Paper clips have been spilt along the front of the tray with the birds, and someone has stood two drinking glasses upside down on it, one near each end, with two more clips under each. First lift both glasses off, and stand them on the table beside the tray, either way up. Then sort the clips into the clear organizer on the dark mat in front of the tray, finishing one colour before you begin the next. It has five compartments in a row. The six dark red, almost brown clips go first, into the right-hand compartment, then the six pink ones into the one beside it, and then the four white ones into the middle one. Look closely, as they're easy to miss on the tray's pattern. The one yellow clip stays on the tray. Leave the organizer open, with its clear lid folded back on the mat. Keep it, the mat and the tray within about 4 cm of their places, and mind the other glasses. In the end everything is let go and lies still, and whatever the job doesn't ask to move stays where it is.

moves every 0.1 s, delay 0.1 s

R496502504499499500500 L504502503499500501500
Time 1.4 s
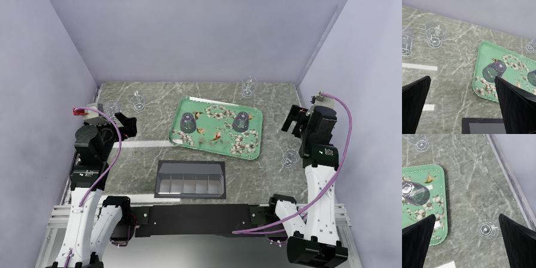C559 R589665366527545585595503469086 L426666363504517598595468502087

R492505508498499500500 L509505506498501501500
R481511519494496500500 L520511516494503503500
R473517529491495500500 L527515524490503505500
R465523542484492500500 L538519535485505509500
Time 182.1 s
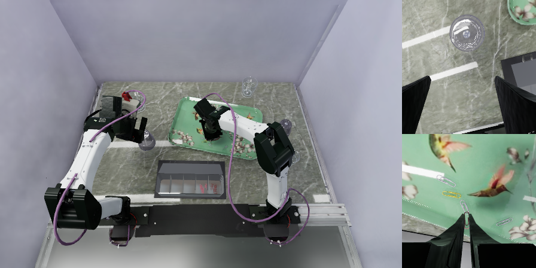C559 R506724377494593536596496527005 L425698365512583555596504473087

R488459424503517502500
R491459423503522502500
R496465425501524501500
R504474433500523499500
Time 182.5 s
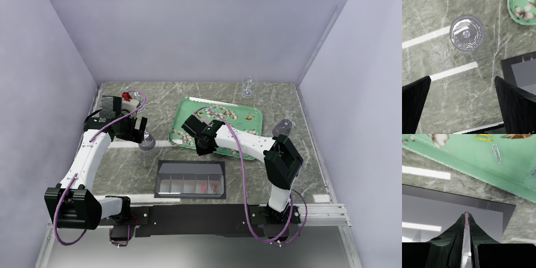C559 R498715355494592539598499519005 L425698365512583555596504473087

R509479439499521497500
R510483449500516497500
R509485457501512498500
R508492469502509499500
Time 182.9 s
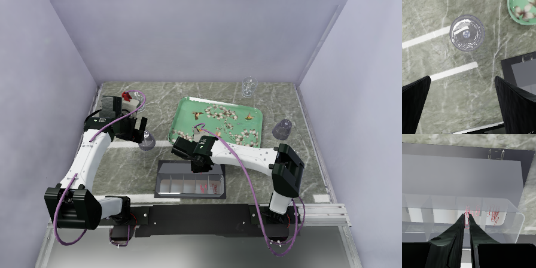C559 R496712335501593538600497505005 L425698365512583555596504473087

R508499478502507500500
R510514489502506499500
R511526495501504499500
R507527500502503500500
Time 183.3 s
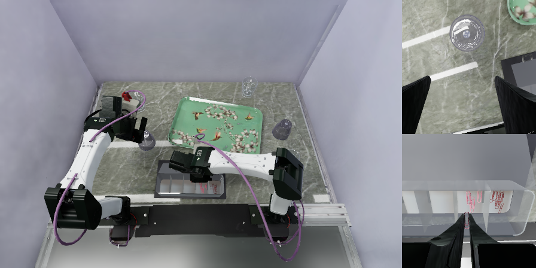C559 R497715327504593538600496500005 L425698365512583555596504473087

R502525503502502502500
R498517504502501502500
R499513504
R500507503
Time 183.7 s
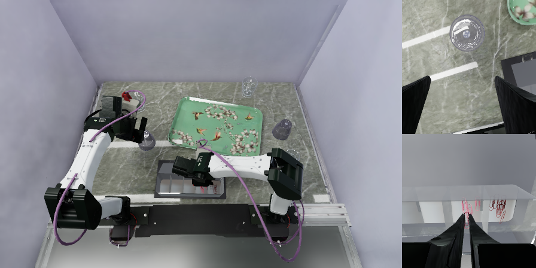C559 R498723327503593538600497499005 L425698365512583555596504473087

R503503503
R504501502
R506501502
R507501501
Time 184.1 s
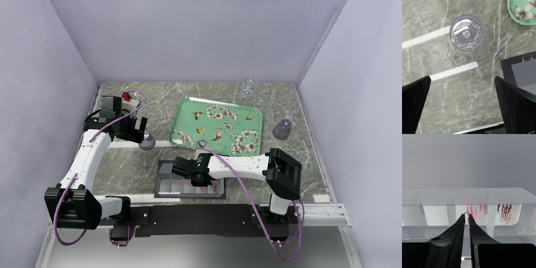C559 R496724327501592538600499499005 L425698365512583555596504473087

R507501501501501497500
R507501501
R506500501
R505500500
